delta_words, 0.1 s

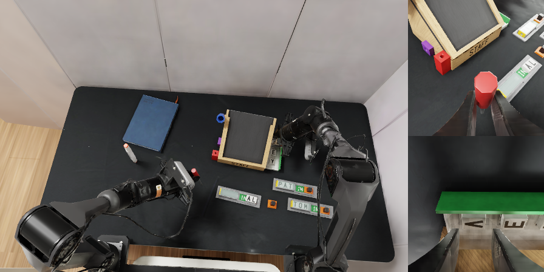R 274 972 424, -33 94 7, -21 0 -98, 29. L -25 870 257, 75 54 38, 54 -16 -83, 14. Camera 1012, 1 91 41, 100 -1 0

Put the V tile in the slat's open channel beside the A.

R left 1 down 4 away 1 tipaway 0 open 1 L right 0 close 14
